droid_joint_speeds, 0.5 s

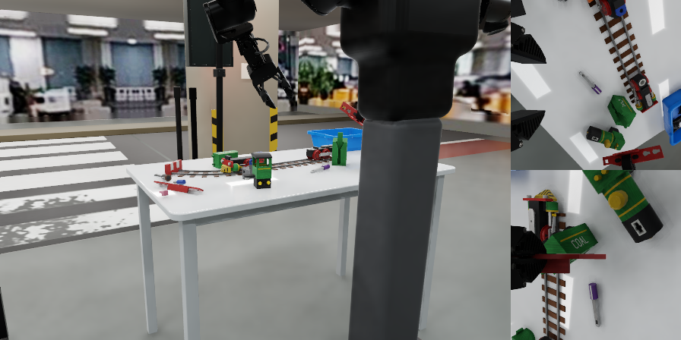R joints 79 -100 -63 -125 60 -34 33, 388 -241 201, 38 27 -88, -26 95 18, 5. L joints 15 128 -15 -138 120 6 -15, 325 170 284, 23 -66 -71, -51 -71 49, 50. Camera -729 828 344, 86 -46 -23, -47 -88 0

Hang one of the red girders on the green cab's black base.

[0.36, -0.53, 0.10, -0.17, 0.38, 0.69, 0.24, 1.00, 1.20, 0.61, 0.97, 1.26, 0.35, 0.40, -1.05, 0.50]
